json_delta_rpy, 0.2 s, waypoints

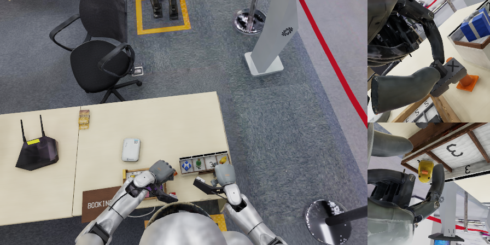R 395 -162 79, 21 8 -97, 92 33 23, 30, tips -50 146 34, -14 180 84, -19 120 31, -40 123 35, -59 115 34. L 386 60 80, 18 -6 -98, -64 75 -16, 11, tips 45 -121 80, 40 -141 116, 16 -111 61, -1 -116 67, -23 -112 66. Camera 35 -6 1305, 46 -1 -89, -6 -100 -2

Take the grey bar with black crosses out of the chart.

{"right": {"grip": 0.55, "thumb": {"thumb_x": 0.3, "thumb_y": 0.2, "thumb_z": 0.0}, "index": {"index_x": 0.1, "index_y": -0.4, "index_z": 0.0}}, "left": {"position": {"x": -12.8, "y": -27.7, "z": -11.9}, "rotation": {"roll": 0.0, "pitch": 0.0, "yaw": -3.9}, "grip": 0.09, "middle": {"middle_x": 0.0, "middle_y": 0.0, "middle_z": -0.1}}}
